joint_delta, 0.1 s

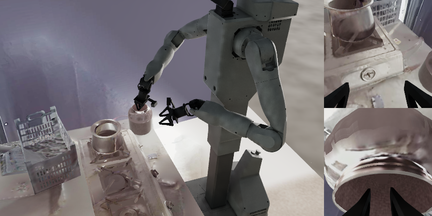R joints -29 -57 62 104 52 -3 74, 478 -294 173, 19 -19 -96, 69 72 -1, 25. L joints -5 34 -46 -123 34 23 -38, 429 15 286, 85 -31 -42, -34 -94 0, 69. Torso joints -46. Base. Head 0 54. Camera 896 1449 1393, -26 -78 -56, -95 31 0

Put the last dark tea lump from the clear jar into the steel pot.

R501504506498519491496499 L500500500500500500500499 E500500
